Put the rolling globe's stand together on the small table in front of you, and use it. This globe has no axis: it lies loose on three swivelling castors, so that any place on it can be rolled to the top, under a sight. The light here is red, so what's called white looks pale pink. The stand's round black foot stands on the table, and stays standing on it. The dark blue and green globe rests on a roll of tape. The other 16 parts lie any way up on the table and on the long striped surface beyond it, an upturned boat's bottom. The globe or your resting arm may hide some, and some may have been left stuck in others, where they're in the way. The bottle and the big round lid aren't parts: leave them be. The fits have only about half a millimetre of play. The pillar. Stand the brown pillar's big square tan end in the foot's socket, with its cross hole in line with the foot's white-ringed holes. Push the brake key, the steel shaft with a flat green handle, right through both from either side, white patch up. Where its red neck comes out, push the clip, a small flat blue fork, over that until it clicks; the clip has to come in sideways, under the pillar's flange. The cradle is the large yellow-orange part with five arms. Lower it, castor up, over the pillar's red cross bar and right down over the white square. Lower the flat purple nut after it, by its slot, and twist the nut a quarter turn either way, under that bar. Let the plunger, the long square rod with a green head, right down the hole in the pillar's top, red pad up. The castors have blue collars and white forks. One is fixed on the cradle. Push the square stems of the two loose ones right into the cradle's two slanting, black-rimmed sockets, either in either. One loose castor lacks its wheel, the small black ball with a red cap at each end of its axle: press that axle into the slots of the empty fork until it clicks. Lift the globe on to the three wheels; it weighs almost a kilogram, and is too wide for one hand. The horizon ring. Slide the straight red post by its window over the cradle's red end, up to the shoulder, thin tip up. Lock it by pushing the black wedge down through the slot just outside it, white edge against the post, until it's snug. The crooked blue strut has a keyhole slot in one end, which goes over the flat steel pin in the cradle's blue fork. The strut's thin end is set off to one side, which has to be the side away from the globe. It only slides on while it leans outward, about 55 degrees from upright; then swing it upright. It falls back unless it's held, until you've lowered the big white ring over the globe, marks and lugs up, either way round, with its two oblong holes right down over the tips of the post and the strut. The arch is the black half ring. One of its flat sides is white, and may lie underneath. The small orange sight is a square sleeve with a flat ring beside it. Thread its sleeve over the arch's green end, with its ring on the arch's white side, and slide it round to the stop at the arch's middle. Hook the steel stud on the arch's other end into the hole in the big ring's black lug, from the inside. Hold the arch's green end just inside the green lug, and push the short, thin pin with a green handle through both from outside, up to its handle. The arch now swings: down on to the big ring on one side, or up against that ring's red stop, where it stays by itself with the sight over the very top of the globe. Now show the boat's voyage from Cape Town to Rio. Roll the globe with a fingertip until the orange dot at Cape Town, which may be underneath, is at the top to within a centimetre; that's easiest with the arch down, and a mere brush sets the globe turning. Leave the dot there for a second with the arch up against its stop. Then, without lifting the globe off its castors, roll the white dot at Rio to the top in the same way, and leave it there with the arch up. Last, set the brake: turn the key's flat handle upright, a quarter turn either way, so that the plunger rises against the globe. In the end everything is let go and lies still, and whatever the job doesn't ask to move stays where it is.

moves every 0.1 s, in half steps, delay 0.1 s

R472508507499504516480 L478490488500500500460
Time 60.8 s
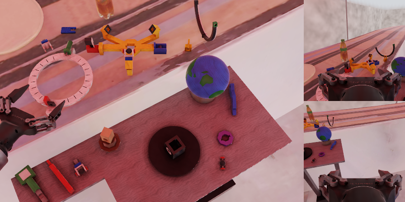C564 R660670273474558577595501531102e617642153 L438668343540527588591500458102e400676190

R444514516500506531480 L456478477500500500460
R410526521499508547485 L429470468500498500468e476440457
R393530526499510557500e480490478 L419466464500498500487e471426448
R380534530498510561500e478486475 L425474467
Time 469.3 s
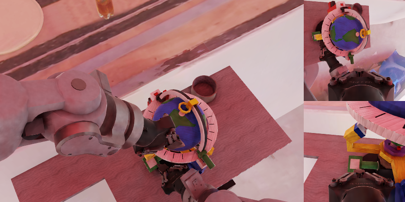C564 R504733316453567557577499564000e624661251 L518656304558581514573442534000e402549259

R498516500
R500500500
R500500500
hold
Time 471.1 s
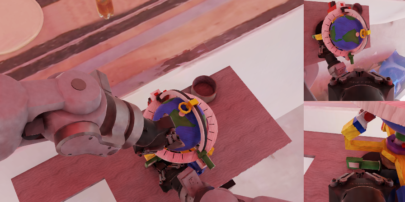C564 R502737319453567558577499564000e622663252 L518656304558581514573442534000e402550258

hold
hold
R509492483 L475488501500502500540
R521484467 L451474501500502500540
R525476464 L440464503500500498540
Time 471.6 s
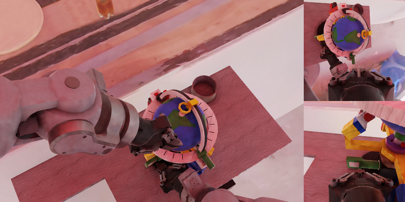C564 R503737317453567558577499564000e623663251 L514655304557581513574442534017e399551256

R521472467 L438464502502500498532
R515476476 L451472501500500498520
R514480480 L453470501500500498510
R516482483 L444468503
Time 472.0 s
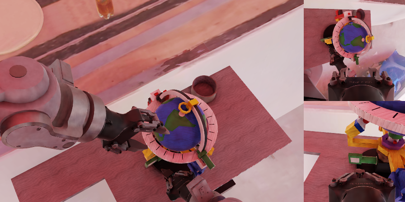C564 R507732312453567557577499564000e628659247 L503649304558581513574442534057e387558245

R513484486 L451466509
R505490493500500500515 L458472508
R503496496500500500515 L462474505
R502500498500500500513 L469478504
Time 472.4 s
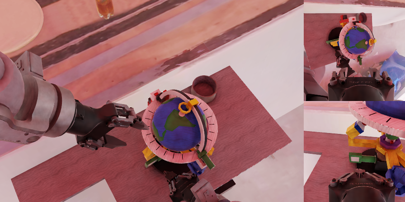C564 R509730310453567557577499564006e630658245 L493644304557581514574442533058e380566238

L475480505e475538491
L483484505e476536499
L487486506
L487490504
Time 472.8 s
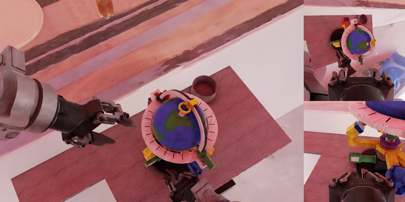C564 R509730310453567558577499564014e630658245 L489641304558581513574441533058e376571235

L489490504
L489490502
Re500492510 L489490502e485528505
Re500492510 L489490502e482532509
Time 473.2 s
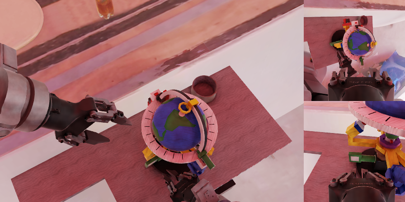C564 R509730310453567557577499564014e630657245 L486640304558581514574442534058e375574234

L493488505
L495492505
L497496504
L500496502
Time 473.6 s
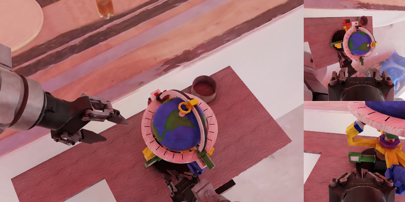C564 R509730310453567557577499564014e630656246 L485639305558580514574441534058e373577234

L500496502
L500496502
L500496502
L500496502
L500496502
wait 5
R495488475
R491476451
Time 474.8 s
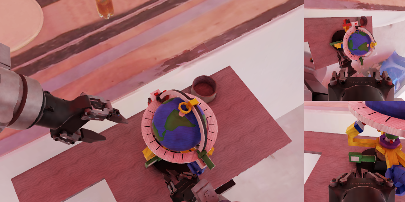C564 R509730310453567557577499564014e630656246 L485639305558580514573441534058e372578234

R490464435
R494456436
R497448442500500500540
R498444447498500500540
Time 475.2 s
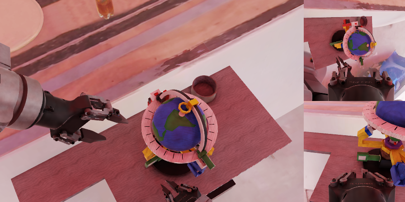C564 R508721299454567558577498563019e632656242 L485638305558580514573441534058e372578234

R500452457498500502535
R500458467500500502516
R503478484500500500506
R499492494
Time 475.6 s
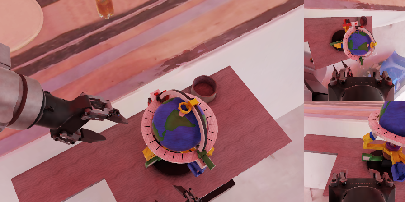C564 R508713291453567558577499563058e633654240 L485638305558580514573441534058e372578234

hold
hold
hold
hold
